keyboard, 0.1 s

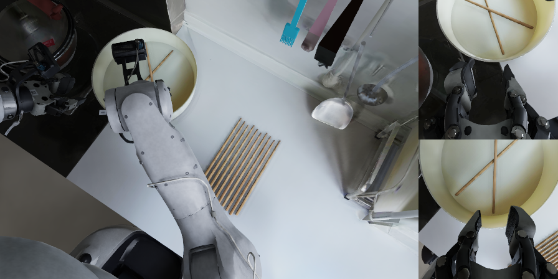R -145 709 329, -11 85 51, 98 0 22, 40. L -325 705 327, 61 66 44, 59 0 -80, 39. Camera 852, 0 96 28, 100 0 0

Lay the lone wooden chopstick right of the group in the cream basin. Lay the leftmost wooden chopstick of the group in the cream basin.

esc
